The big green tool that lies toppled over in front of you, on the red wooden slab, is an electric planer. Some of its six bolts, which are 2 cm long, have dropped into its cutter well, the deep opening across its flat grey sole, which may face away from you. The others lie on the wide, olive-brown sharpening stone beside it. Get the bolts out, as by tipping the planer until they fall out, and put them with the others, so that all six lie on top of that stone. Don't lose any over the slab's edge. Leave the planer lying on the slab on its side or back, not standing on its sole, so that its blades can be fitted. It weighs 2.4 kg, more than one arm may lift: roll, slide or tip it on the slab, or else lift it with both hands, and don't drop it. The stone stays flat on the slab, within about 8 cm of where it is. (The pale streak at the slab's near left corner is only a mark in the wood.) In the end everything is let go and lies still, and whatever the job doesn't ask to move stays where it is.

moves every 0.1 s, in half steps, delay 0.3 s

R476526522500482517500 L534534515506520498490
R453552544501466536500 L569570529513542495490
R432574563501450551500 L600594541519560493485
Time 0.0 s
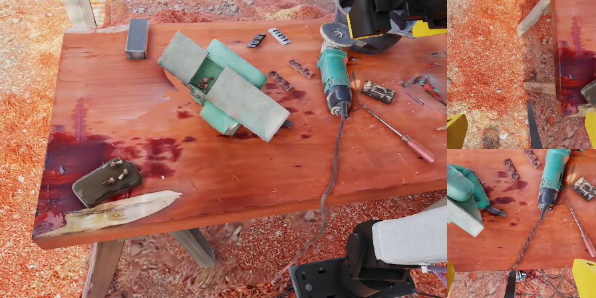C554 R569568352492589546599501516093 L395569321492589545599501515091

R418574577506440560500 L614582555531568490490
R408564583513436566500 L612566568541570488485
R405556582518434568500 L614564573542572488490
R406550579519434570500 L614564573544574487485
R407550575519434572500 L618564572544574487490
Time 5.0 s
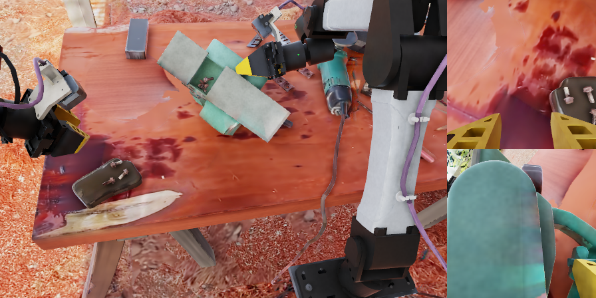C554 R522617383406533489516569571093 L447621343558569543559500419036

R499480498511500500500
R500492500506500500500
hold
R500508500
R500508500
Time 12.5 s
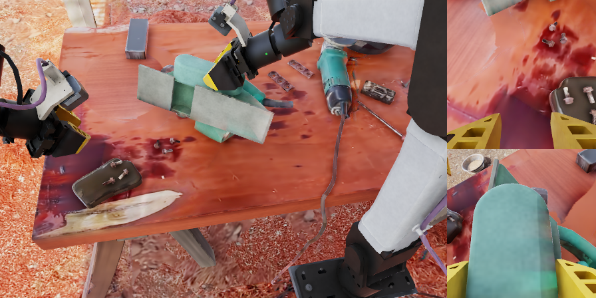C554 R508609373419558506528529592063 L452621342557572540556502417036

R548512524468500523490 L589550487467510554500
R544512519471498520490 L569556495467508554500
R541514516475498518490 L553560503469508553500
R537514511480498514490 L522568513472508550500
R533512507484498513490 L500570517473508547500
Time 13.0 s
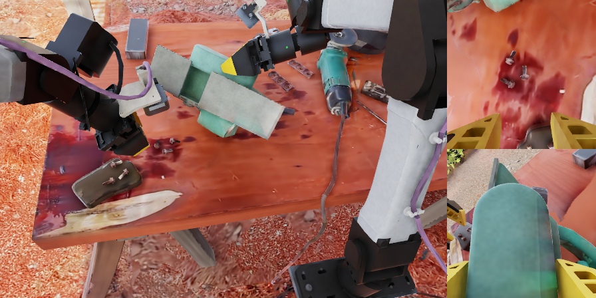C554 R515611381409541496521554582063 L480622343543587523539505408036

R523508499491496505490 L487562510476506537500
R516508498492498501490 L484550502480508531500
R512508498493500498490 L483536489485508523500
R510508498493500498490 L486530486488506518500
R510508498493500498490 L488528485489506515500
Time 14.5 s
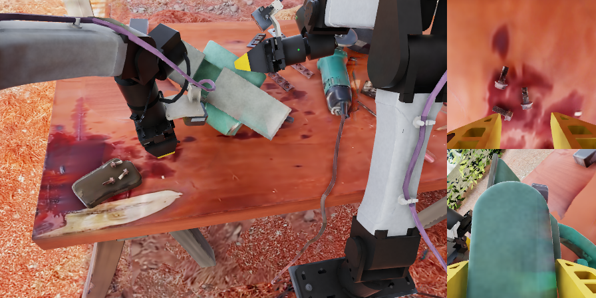C554 R520612383405531491513562577063 L484634348518598507533500406036

R504504499
R504504499
R504504499
R502504499
R501504497
R502504499
R502504499
R501504497
R501504497
R501504497
R501504497
R502502499
R502502499497500497531 L504512500502500499490
R501504497497500497531 L511524500502500499490
R529490502501500502526 L509532501502500499494
R540458514524494517500 L508540499
R553434514534496517500 L504548494
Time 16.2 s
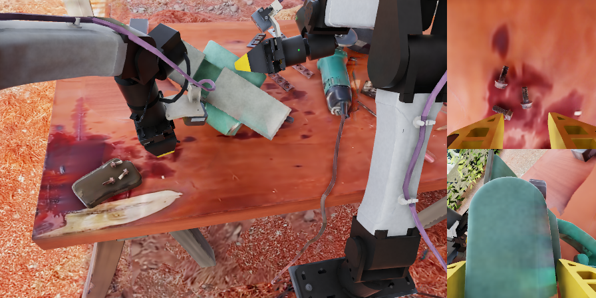C554 R523616382408539490522570568091 L484634348518598507533500406027

R559418507543500511500 L502550493
R554398483545510495500 L502544493
R545374467550520479500 L504538494
R536358465556524472500 L504530494
R531362486561524470500 L502528493
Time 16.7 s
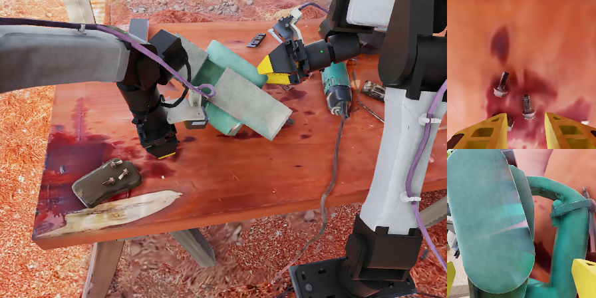C554 R538617380411545492534576556092 L485638349519598508533501406027

R520398507556514478500 L501526491
R514434518546508486500 L500526489
R499456526543496496500 L500526489
R487458528545488504500 L500526489
R480448531550484508500 L501522491
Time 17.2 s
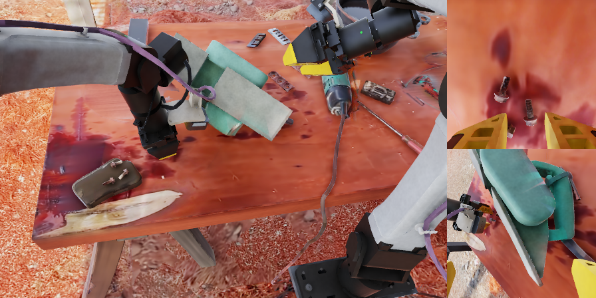C554 R547599368427567511563561549092 L485638349519598508533502406027

R476442533554480511500 L501512497
R474442534554480513500 L501504502
R474440534556478512500
R474442532553478514500
R475452529546480514500
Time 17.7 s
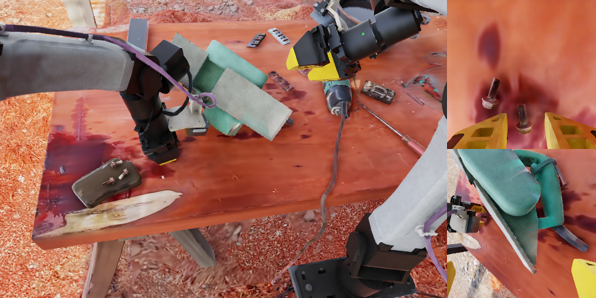C554 R549601368430571511567559544092 L485641347518598507533501406026

R479466528537482513500
R483476524530486510500
R487484516520490507500
R491490510513492506500
R495494504505496502500
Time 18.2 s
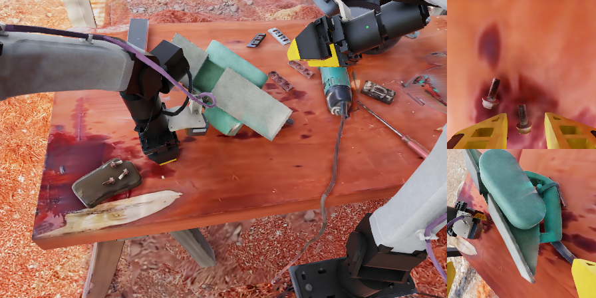C554 R547595371427565519562552559092 L485641348518598507533501406026

R496500500
hold
hold
hold
hold
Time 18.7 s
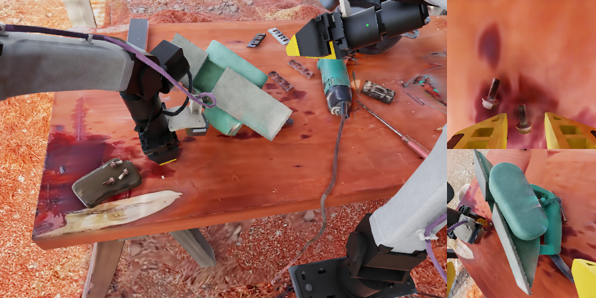C554 R546594372425563520559550563092 L485641348518598507533501406026

hold
L501502502500500500494
L501502502500500500494
hold
hold
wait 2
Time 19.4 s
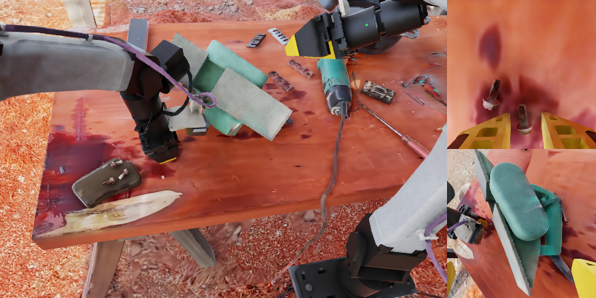C554 R546594372425563520559550563092 L485641348519598507533501406021

L498502501500500500479
L498502501500500500479
L497502499498500501490
L497502499498500501490
L497502499498500501490
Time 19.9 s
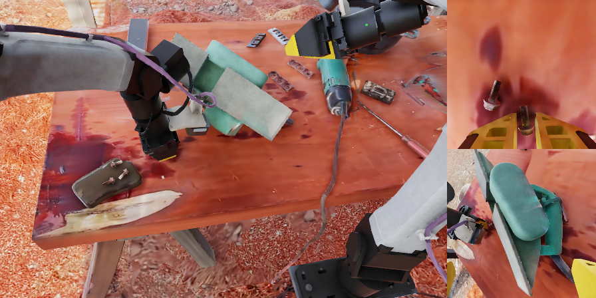C554 R546594372425563520559551563092 L485641348519598508533501406010

L494466496
L489430494
L473406485500502500490
L460388479504502499490
L423394457509506496490
L389404442514510492490
L372436430514512492490
L386456444518514491490
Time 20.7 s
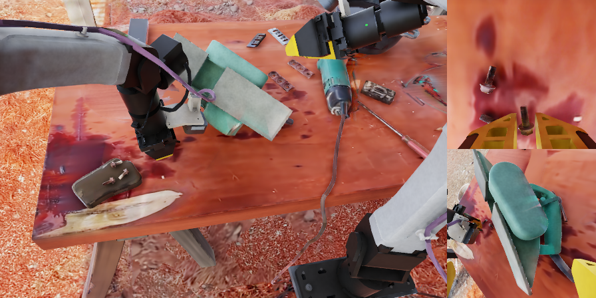C554 R546594372425563520560550562092 L482634345517598506532500405010

L427480466517514489490
L457492483516512487490
L482492498516510487490
L493486503515508488490
L504470509516506485490
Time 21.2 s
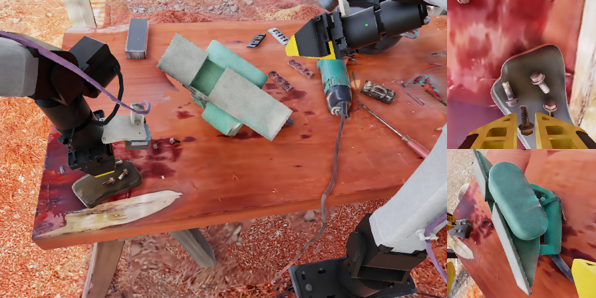C554 R546594372425563520560550562092 L458633331515599505530501405010

L509462512516506485490
L508460510514504486490
L509462507512504487490
L508462505510502487490
L508462503510502487490
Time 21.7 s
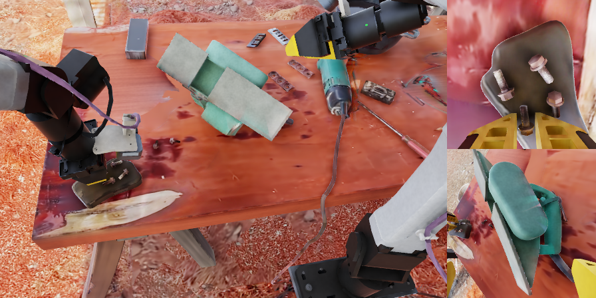C554 R546594372425563520560550562092 L456636330516598507528503404010

L508466503509502490490
L505478502506502493490
L504492500
hold
hold
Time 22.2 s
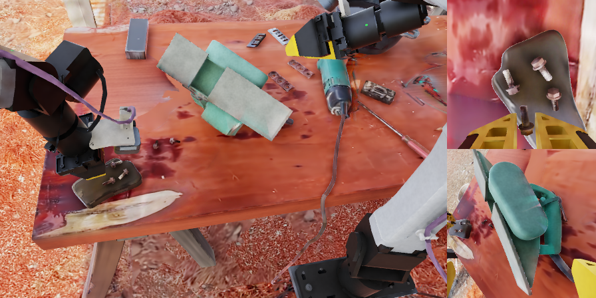C554 R546594372425563520560550562092 L457631331521597512527506404010

hold
L496514500494500502490
L495524498491498504490
L495532498489498504490
L497540497487500505490
L499538496487500505490
L499530498489500504490
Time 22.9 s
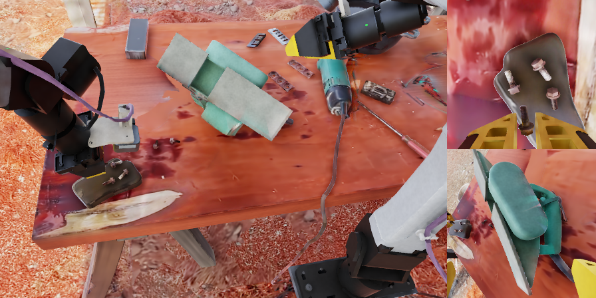C554 R546594372425563520560550562092 L457631331521597511527505404010

L500520500493500503514
L501516502494500502508
L501514502494500502506
L501514502
L499514503
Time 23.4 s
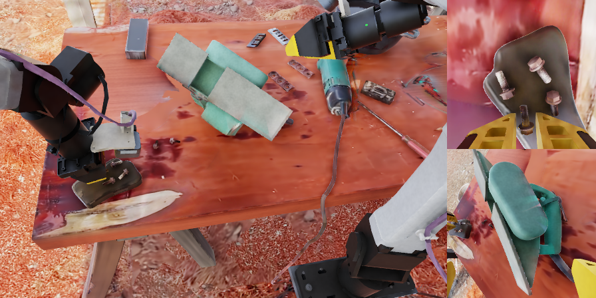C554 R546594372425563520560550562092 L456635330520598507527502404020

L500510504
L502502506
L497482503506498500500
L492460501514498497500
L497442503513498495500
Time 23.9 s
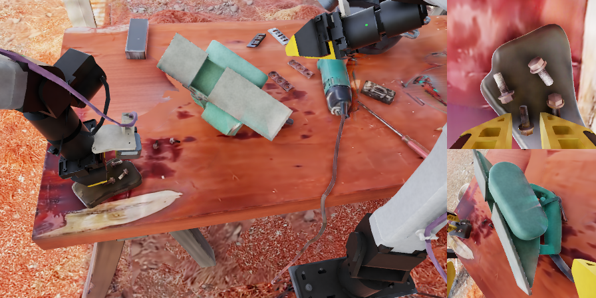C554 R546594372425563520560550562092 L457636331519598505527500404018

L503426507513498495500
L536440527508508488500
L568458547504516483500
L594478560499524477509
L608502557493530477509
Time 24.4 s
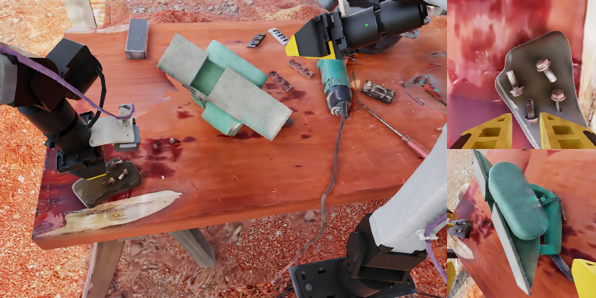C554 R546594372425563520560550562092 L457630333522597511527505404018

L611510549492534475514
L614502550494534474509
L601504540495530476505
L587512531494526479500
L561532508493518488500
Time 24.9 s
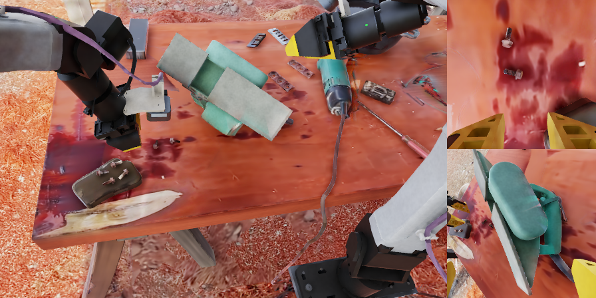C554 R546594372425563520560550562092 L476629351537592508513503401035

L543544496493512494500
L527542487494508496500
L524532491499506496500
L519524495500504496500
L516524492
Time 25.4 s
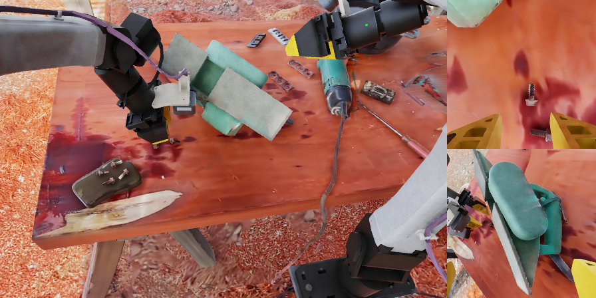C554 R546594372425563520560550562092 L486636356544590501504500400035

L515526488
L513528484
L511524483
L510520481
L510516481
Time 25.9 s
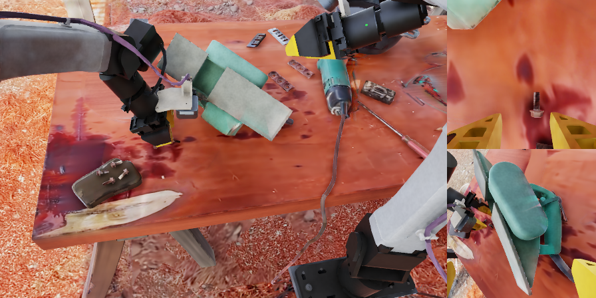C554 R546594372425563520560550562092 L487638358546589503504502400035

L510516481
L510514481
L510514481
L511512483
L508508488
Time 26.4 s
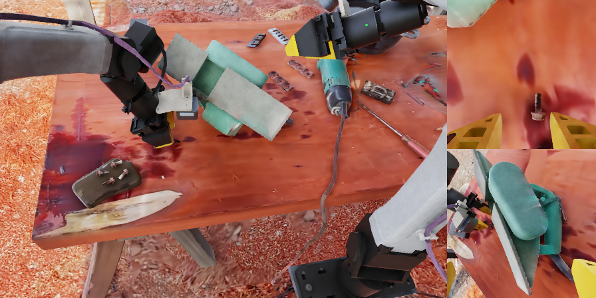C554 R546594372425563520560550562092 L487639357546589503504501400035

L505504496
hold
hold
hold
hold
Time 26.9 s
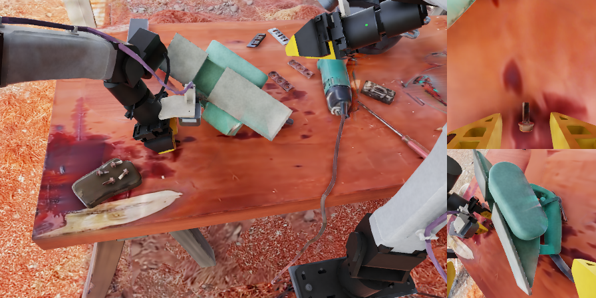C554 R546594372425563520560550562092 L488641355546589501502500400035

hold
L498502501500500500485
L498506501500500500485
L498506501500500500471
L498506501500500500479
L497506499500500500490
L497506499498500501490
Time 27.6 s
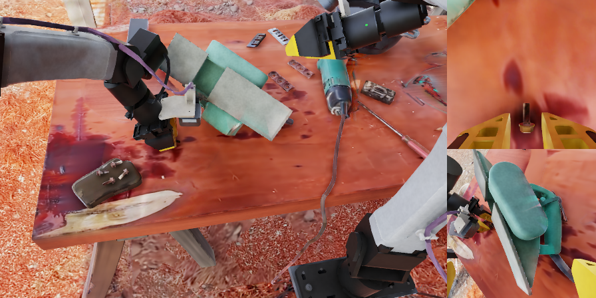C554 R546594372425563520560550562092 L489641355546589501502500400011

L497506499498500501490
L492472495
L488440492
L479418485501496502490
L469396476500490500490
L442394460507464497490
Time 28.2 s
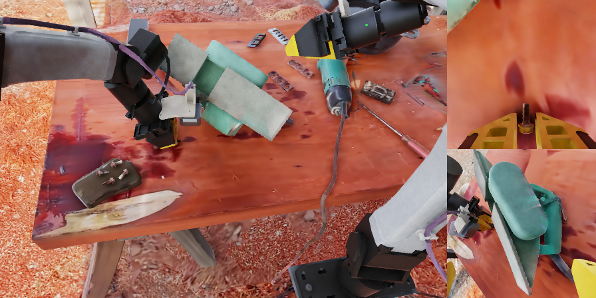C554 R546594372425563520560550562092 L488641355546589500502499400011

L416404445509440496490
L394428436511420496490
L394440460520410496490
L393450473525404497490
L393452479526400496490
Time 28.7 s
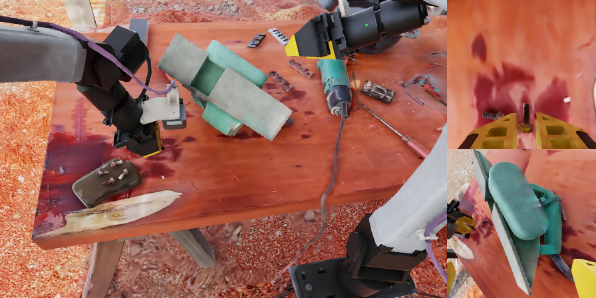C554 R546594372425563520560550562092 L475632338545589506525494403011

L400458485526408496490
L406466491526416496490
L426482503523440498490
L440496511521460498490
L459494520520476501490
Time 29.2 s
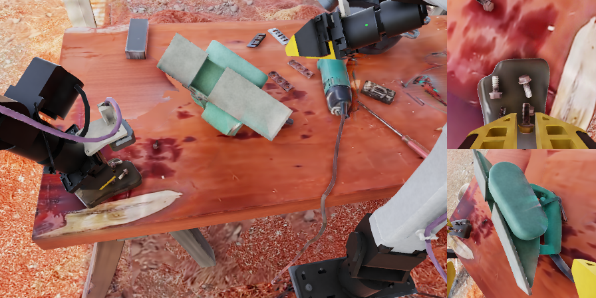C554 R546594372425563520560550562092 L456631324536589530568497427011

L468488523520484501490
L481474529522488500490
L485468534522490500490
L488466530522490500490
L487466528520490501490
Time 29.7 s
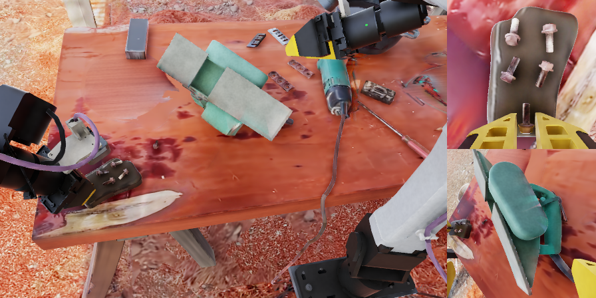C554 R546594372425563520560550562092 L450635321532589533575497434011

L487468528520490501490
L487468527518490502490
L488474524516492502490
L491484514510494503490
L495494508505496502490
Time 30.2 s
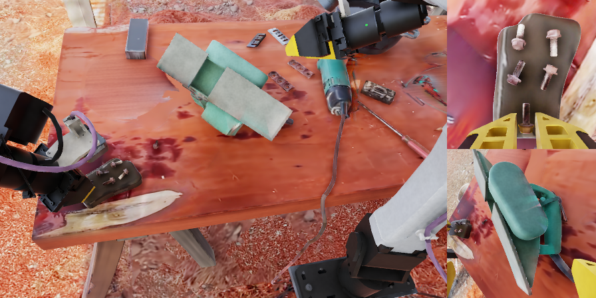C554 R546594372425563520560550562092 L450633323533587537576499435011

L497498503
hold
hold
hold
hold
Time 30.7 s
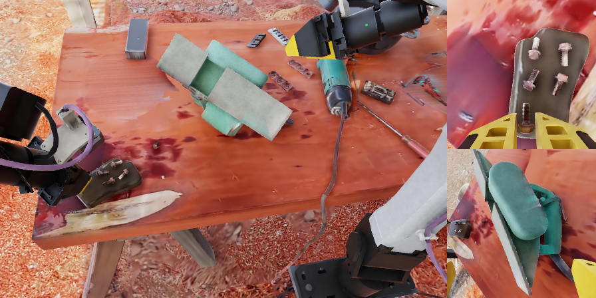C554 R546594372425563520560550562092 L449631325531585542578503437011

L503512497494502502490
L505524496490502502490
L505530496486502503490
L505538496484502504490
L504530499487502505490
L504520500491502504490
L506510504494502502514
L507506506496502501508
L508504505496502501506
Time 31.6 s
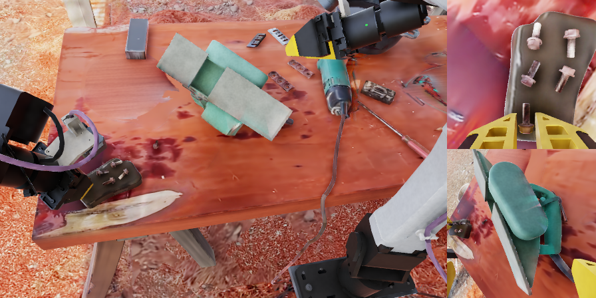C554 R546594372425563520560550562092 L448636323529588537578501437011

L508504503
L507504506
L504504505
L503504501
L494482490507500497500
